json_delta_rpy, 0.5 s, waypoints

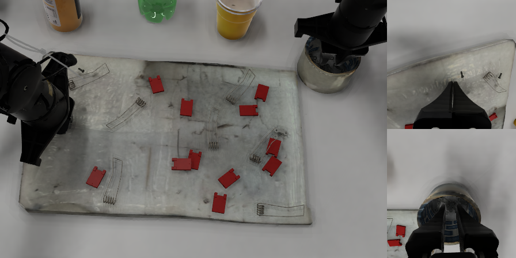R 462 -253 38, 9 0 -100, -5 -100 -1, 16. L 343 142 27, 26 -12 -96, 93 -22 28, 0. Camera -3 4 710, 44 -6 -89, 0 -100 7

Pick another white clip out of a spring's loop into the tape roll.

{"right": {"position": {"x": -4.4, "y": 3.6, "z": 32.1}, "rotation": {"roll": -0.2, "pitch": -0.1, "yaw": 6.7}, "grip": 0.25}, "left": {"position": {"x": -9.5, "y": 6.5, "z": -10.6}, "rotation": {"roll": 1.0, "pitch": 2.4, "yaw": 0.1}}}
